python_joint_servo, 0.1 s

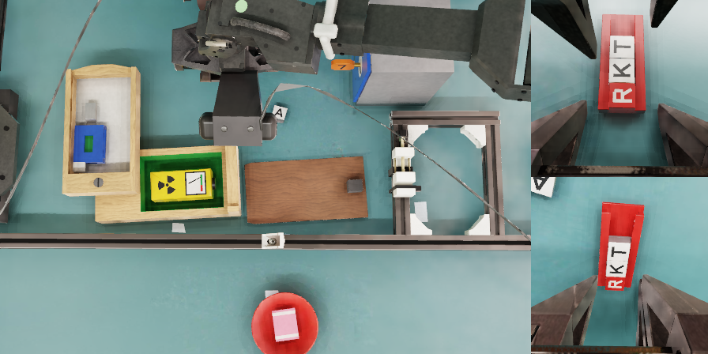R joints -10 42 -28 -8 75 -99, 127 64 60, 15 0 -99, 0 100 0, 31. L joints 40 52 -19 -38 96 140, 179 64 17, -78 0 -62, 0 100 -1, 50. Camera -162 14 804, 18 1 -98, 1 -100 -1
right.servo_j([-0.183, 0.729, -0.494, -0.139, 1.304, -1.721])
right.gripper.move(0.031)
left.servo_j([0.698, 0.905, -0.340, -0.657, 1.673, 2.446])
left.gripper.move(0.050)

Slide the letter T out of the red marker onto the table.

right.gripper.move(0.030)
left.servo_j([0.694, 0.915, -0.338, -0.659, 1.674, 2.445])
left.gripper.move(0.051)
